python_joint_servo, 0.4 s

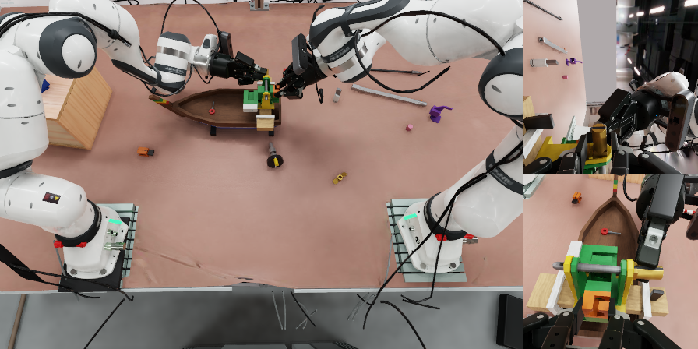R joints 44 12 -2 -129 82 149 -118, 412 -58 170, 1 71 -71, 100 -2 -1, 29. L joints -12 45 -18 -103 -91 104 57, 464 -8 188, -28 -96 1, 0 2 100, 29. Camera -225 8 1027, 37 -1 -93, -2 -100 0
right.servo_j([0.776, 0.212, -0.038, -2.255, 1.436, 2.594, -2.067])
right.gripper.move(0.029)
left.servo_j([-0.202, 0.785, -0.306, -1.795, -1.583, 1.819, 1.001])
left.gripper.move(0.029)

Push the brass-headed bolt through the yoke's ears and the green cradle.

right.gripper.move(0.000)
left.servo_j([-0.204, 0.784, -0.305, -1.788, -1.581, 1.826, 0.995])
